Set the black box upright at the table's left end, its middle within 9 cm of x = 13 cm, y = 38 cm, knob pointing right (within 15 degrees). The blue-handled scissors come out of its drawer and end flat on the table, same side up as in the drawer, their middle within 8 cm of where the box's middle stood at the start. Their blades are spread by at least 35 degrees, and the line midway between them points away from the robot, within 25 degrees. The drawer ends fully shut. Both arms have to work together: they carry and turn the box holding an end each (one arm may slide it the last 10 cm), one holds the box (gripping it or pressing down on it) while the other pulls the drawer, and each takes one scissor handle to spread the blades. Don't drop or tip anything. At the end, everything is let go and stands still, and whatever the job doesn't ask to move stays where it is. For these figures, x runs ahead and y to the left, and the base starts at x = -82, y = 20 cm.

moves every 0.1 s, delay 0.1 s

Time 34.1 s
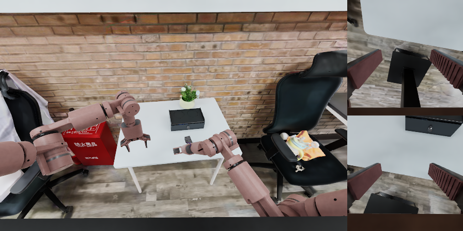C544 R516674368483582556596500529081e571616272 L455674364501600497596499528082e410589320 E500543

B519496496
B519496496
B519497495
B519497495
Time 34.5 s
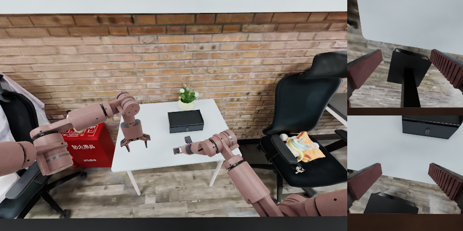C544 R516674368483582556596500529081e571616272 L455674364501600497596499528082e410589320 E500543

B519497496
B519497496
B520497496
B520496496
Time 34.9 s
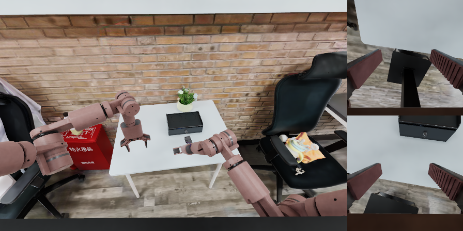C544 R516674368483582556596500529081e571616272 L455674364501600497596499528082e410589320 E500543

B520496495
B520496495
B519497495
B519497496
